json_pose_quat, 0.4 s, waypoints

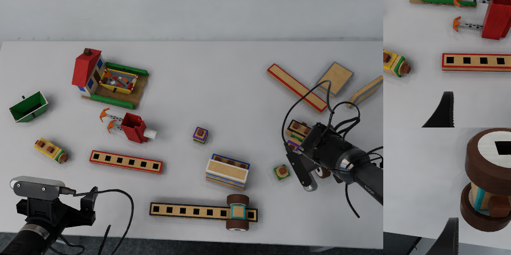R 278 -302 69, 20 -46 -86, 93 38 2, 69. L 171 275 173, 75 -11 -65, -16 -99 -2, 77. Camera 1 -6 849, 41 6 -91, 1 -100 -6
{"right": {"position": [0.278, -0.302, 0.069], "rotation": [0.221, 0.539, 0.801, -0.139], "gripper": 0.069}, "left": {"position": [0.171, 0.275, 0.173], "rotation": [0.026, 0.906, -0.077, 0.416], "gripper": 0.077}}

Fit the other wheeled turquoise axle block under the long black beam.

{"right": {"position": [0.283, -0.326, 0.029], "rotation": [0.219, 0.541, 0.799, -0.144]}, "left": {"gripper": 0.078}}
